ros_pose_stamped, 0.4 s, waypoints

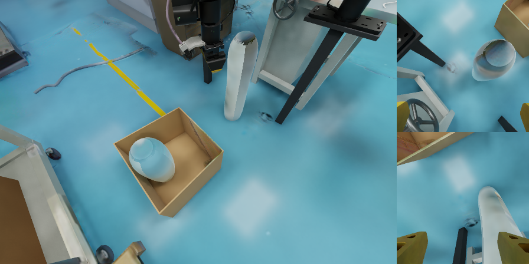R -324 -9 487, -6 -6 -100, 56 83 -8, 61. L -11 -16 691, -40 -42 -81, -67 74 -5, 94. Camera -707 -315 870, 34 37 -87, 65 -76 -7
right_pose: {position: {x: -0.3237, y: -0.0091, z: 0.4872}, orientation: {x: -0.292, y: -0.955, z: 0.037, w: 0.019}}
right_gripper: {position: 0.0606}
left_pose: {position: {x: -0.0111, y: -0.0156, z: 0.6914}, orientation: {x: 0.337, y: -0.890, z: 0.134, w: 0.276}}
left_gripper: {position: 0.0940}

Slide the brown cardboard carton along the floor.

right_pose: {position: {x: -0.4340, y: -0.0829, z: 0.3696}, orientation: {x: -0.164, y: -0.983, z: 0.004, w: 0.082}}
right_gripper: {position: 0.0596}
left_pose: {position: {x: -0.0463, y: -0.0090, z: 0.5930}, orientation: {x: 0.263, y: -0.906, z: 0.075, w: 0.323}}
